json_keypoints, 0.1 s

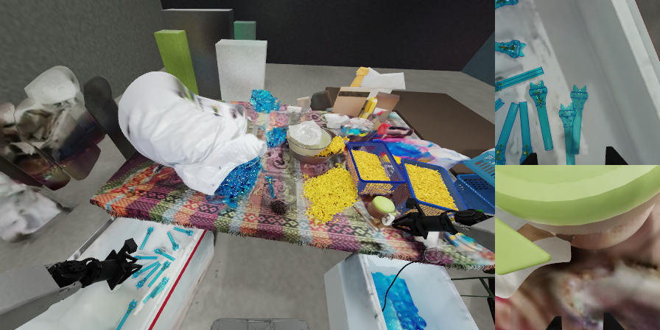R 474 -580 18, 35 46 -82, 64 -75 -14, 21. L 326 481 1, 35 -31 -88, -66 -75 0, 35. Base. Camera 161 59 715, 69 0 -72, 0 -100 0
{"right": {"points": [432.4, -635.1, 116.1, 461.2, -564.7, 20.9, 487.8, -595.8, 15.0]}, "left": {"points": [283.7, 518.6, 106.8, 307.9, 460.6, 0.9, 344.1, 501.7, 0.9]}, "base": [0.0, 0.0, 0.000]}

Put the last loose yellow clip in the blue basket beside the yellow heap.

{"right": {"points": [433.5, -635.8, 115.0, 462.0, -565.2, 19.9, 489.1, -596.8, 13.9]}, "left": {"points": [283.7, 518.6, 106.7, 307.6, 460.4, 0.8, 344.3, 502.0, 0.8]}}
